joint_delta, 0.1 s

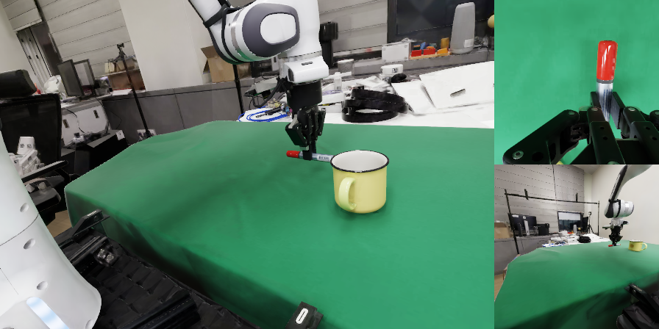R joints 18 29 -25 -124 23 148 69, 552 -91 55, 0 0 -100, 100 -6 0, 16. Camera -5 -394 306, 69 62 -38, 61 -78 -17

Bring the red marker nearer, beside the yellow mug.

R475465524452479526324484
